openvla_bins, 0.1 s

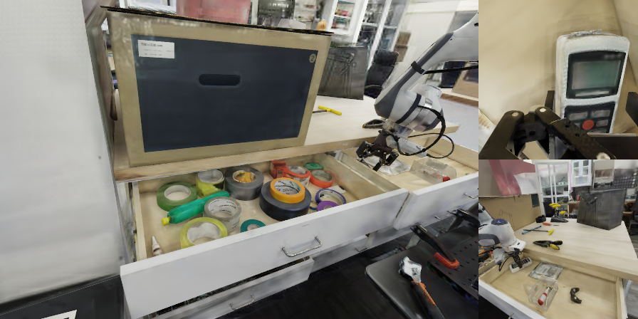R 507 32 928, -30 78 55, -95 -29 -10, 75. Camera 313, 9 -87 -48

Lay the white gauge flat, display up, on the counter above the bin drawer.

128 130 129 128 128 128 218
